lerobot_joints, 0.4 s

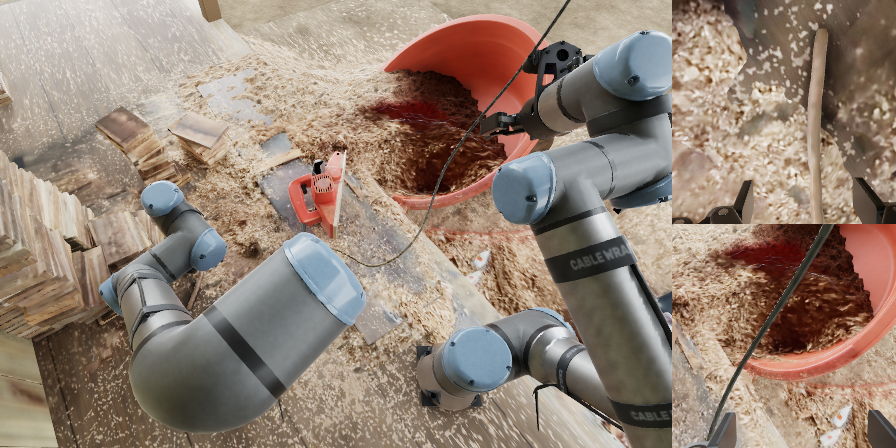R joints -71 -53 -111 -76 81 16, 375 -328 417, 52 0 -86, 0 -100 0, 88. L joints -44 -67 -151 -49 91 229, 270 365 38, 3 5 -100, 6 100 5, 70. Camera -150 14 926, 52 -1 -85, 1 -100 1
{"right_j1.pos": -71.2, "right_j2.pos": -52.5, "right_j3.pos": -111.4, "right_j4.pos": -76.5, "right_j5.pos": 80.6, "right_j6.pos": 16.2, "right_grip.pos": 100, "left_j1.pos": -43.9, "left_j2.pos": -66.9, "left_j3.pos": -150.9, "left_j4.pos": -49.2, "left_j5.pos": 90.7, "left_j6.pos": 229.3, "left_grip.pos": 80}

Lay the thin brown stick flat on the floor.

{"right_j1.pos": -71.2, "right_j2.pos": -52.5, "right_j3.pos": -111.4, "right_j4.pos": -76.5, "right_j5.pos": 80.6, "right_j6.pos": 16.2, "right_grip.pos": 100, "left_j1.pos": -43.1, "left_j2.pos": -65.5, "left_j3.pos": -152.3, "left_j4.pos": -48.3, "left_j5.pos": 93.3, "left_j6.pos": 229.8, "left_grip.pos": 80}
